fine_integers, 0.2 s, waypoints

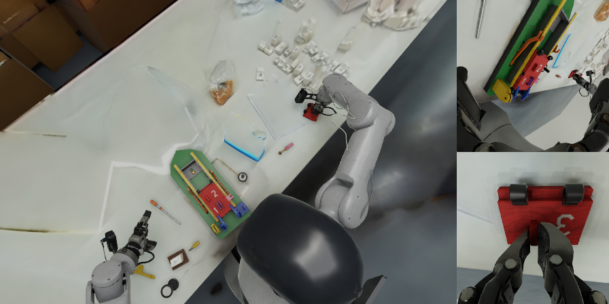R 266 -685 29, -1 0 -100, 18 -98 0, 8. L 429 233 237, 29 -59 -75, 47 -59 66, 119. Camera 209 44 1186, 20 -22 -95, -74 -68 0
26590,-68465,2910,31268,2873,-92,790,42880,23291,23746,23052,7382,1367,11913

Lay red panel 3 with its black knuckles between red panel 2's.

26499,-68449,3701,31267,2877,-94,0,42876,23294,23729,23037,7398,1361,12013
